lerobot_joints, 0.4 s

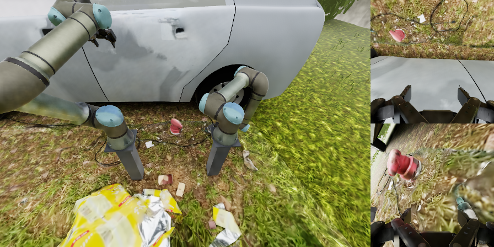R joints 43 -4 103 -148 -55 -264, 408 -336 77, 6 78 -62, 43 -58 -69, 88. L joints 71 -126 113 -103 -82 -16, 377 376 900, 45 0 -89, 0 100 0, 88. Camera -562 -7 1248, 67 -7 -74, -7 -100 3
{"right_j1.pos": 42.9, "right_j2.pos": -4.1, "right_j3.pos": 103.1, "right_j4.pos": -148.3, "right_j5.pos": -55.1, "right_j6.pos": -264.0, "right_grip.pos": 100, "left_j1.pos": 71.3, "left_j2.pos": -125.7, "left_j3.pos": 112.9, "left_j4.pos": -103.5, "left_j5.pos": -81.8, "left_j6.pos": -16.0, "left_grip.pos": 100}

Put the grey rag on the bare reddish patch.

{"right_j1.pos": 21.6, "right_j2.pos": -3.5, "right_j3.pos": 110.5, "right_j4.pos": -174.2, "right_j5.pos": -70.5, "right_j6.pos": -271.4, "right_grip.pos": 100, "left_j1.pos": 71.3, "left_j2.pos": -125.7, "left_j3.pos": 112.9, "left_j4.pos": -103.5, "left_j5.pos": -81.8, "left_j6.pos": -16.0, "left_grip.pos": 100}
